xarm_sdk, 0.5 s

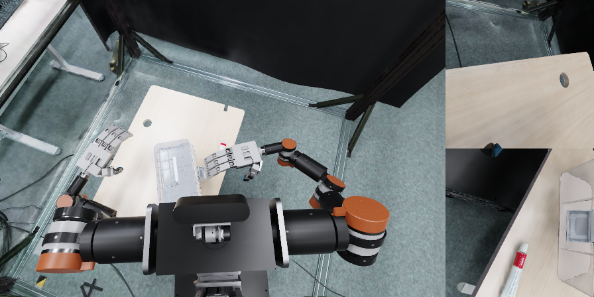R 278 -88 113, -12 16 -98, -36 -92 -11, 140, tips -101 -33 150, -163 -200 127, -133 -217 126, -104 -235 124. L 380 473 124, 29 2 -96, 96 -4 29, 144, tips -104 36 147, -157 205 127, -127 221 126, -95 235 127. Camera -9 -26 1222, 35 -1 -94, -4 -100 -1
right.set_servo_cartesian([277.8, -87.5, 113.0, -173.5, 9.6, -20.4])
right.set_gripper_position(840)
right.move_thumb(-100.8, -33.0, 149.6)
right.move_index(-163.4, -199.8, 127.3)
right.move_middle(-133.5, -217.2, 126.1)
right.move_ring(-103.9, -234.8, 124.3)
left.set_servo_cartesian([380.3, 472.5, 123.6, 163.2, -1.7, 88.4])
left.set_gripper_position(847)
left.move_thumb(-104.5, 35.6, 147.1)
left.move_index(-157.1, 204.8, 126.9)
left.move_middle(-126.7, 221.4, 126.2)
left.move_ring(-94.6, 234.6, 126.8)

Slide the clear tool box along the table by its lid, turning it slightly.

right.set_servo_cartesian([277.6, -86.8, 113.2, -173.5, 9.6, -20.3])
right.set_gripper_position(847)
right.move_thumb(-100.6, -33.2, 149.6)
right.move_index(-163.8, -200.3, 126.9)
right.move_middle(-134.0, -217.9, 125.6)
right.move_ring(-104.1, -235.0, 124.1)
left.set_servo_cartesian([341.5, 453.1, 115.8, 164.3, 0.0, 82.4])
left.move_thumb(-104.5, 35.5, 147.1)
